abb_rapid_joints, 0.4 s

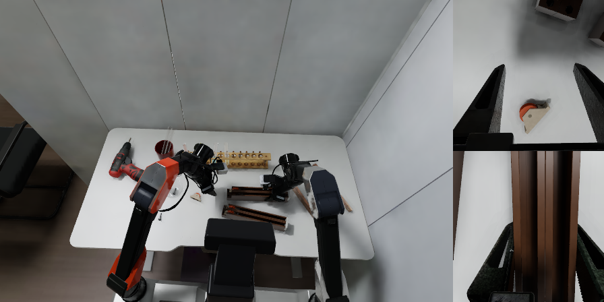R joints 11 132 -86 32 31 -77, 384 -142 29, -2 50 -86, 100 5 0, 42. L joints -26 130 -93 35 -19 41, 380 85 63, 6 -41 -91, -93 -35 10, 61. Camera -92 4 1042, 56 3 -83, 8 -100 1
T_ROB_R: MoveAbsJ [10.7,132.2,-86.1,31.6,31.2,-76.9], vmax, fine, tool0;
T_ROB_R: g_MoveTo 41.9;
T_ROB_L: MoveAbsJ [-26.2,129.9,-92.5,34.9,-19.2,41.0], vmax, fine, tool0;
T_ROB_L: g_MoveTo 61.3;

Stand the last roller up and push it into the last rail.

T_ROB_R: g_MoveTo 0.0;
T_ROB_L: MoveAbsJ [-27.0,129.5,-98.1,45.8,-11.2,27.1], vmax, fine, tool0;
T_ROB_L: g_MoveTo 61.8;
